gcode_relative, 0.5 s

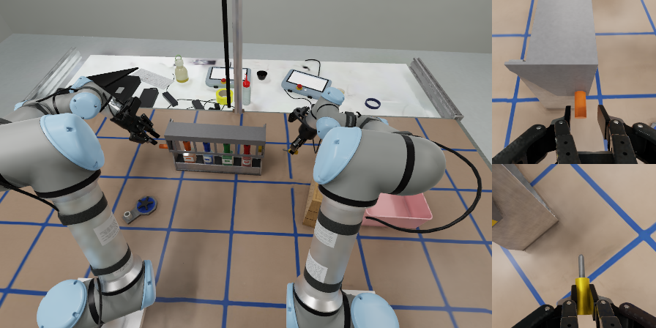R 660 -254 100, 2 30 -95, 77 -62 -18, 18. L 617 322 186, -2 -64 -77, -100 2 0, 36. Camera -110 -63 949, 63 1 -78, 4 -100 1

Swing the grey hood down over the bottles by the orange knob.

T1 G91 G1 X-14.8 Y29.4 Z29.6 A6.9 B-8.9 C16.1 S0.0
T2 G91 G1 X0.0 Y0.0 Z0.0 A0.0 B0.0 C0.0 S36.2
